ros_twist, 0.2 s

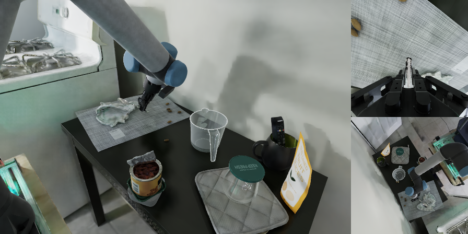R 567 221 55, -14 37 -92, -94 -34 1, 12. Camera 100 -421 503, 61 58 -54, 71 -71 5

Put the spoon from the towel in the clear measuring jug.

twist: {linear: {x: 0.035, y: -0.198, z: 0.174}, angular: {x: -0.68, y: -0.24, z: 0.01}}
gripper: {position: 0.000}
